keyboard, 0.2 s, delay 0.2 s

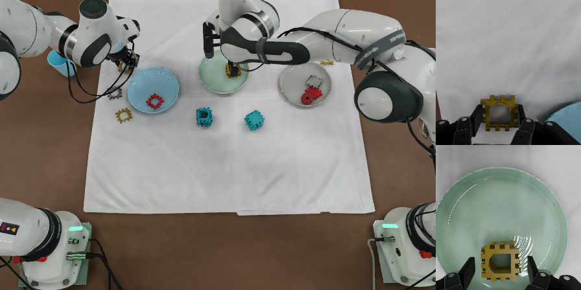R 33 987 662, -1 100 -2, -7 2 100, 70. L -358 998 683, -6 98 18, 97 10 -23, 50. Camera 1031, -2 94 34, 100 2 0

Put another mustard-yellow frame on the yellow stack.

R> d22 r8 w4 z5 L> d54 r13 s3 k1 q2 l1 x20
